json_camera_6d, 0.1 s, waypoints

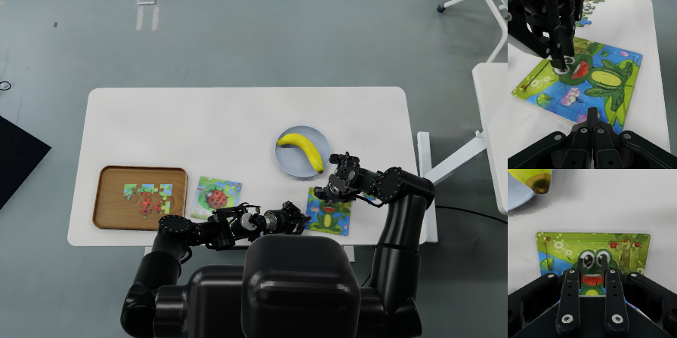R 259 104 1308, 0 32 95, 99 14 -5, 26. L 178 167 1293, 79 1 62, 23 92 -32, 0. Camera 1296, 0 -32 -95
{"right": {"position": [0.259, 0.104, 1.308], "rotation": [0.151, -0.936, 0.319, 0.989, 0.143, -0.049], "gripper": 0.026}, "left": {"position": [0.178, 0.167, 1.293], "rotation": [0.571, -0.392, -0.722, 0.232, 0.920, -0.317], "gripper": 0.000}}

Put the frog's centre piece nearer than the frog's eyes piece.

{"right": {"position": [0.259, 0.110, 1.318], "rotation": [0.145, -0.938, 0.315, 0.989, 0.137, -0.047], "gripper": 0.023}, "left": {"position": [0.169, 0.170, 1.303], "rotation": [0.603, -0.391, -0.696, 0.241, 0.920, -0.308], "gripper": 0.000}}
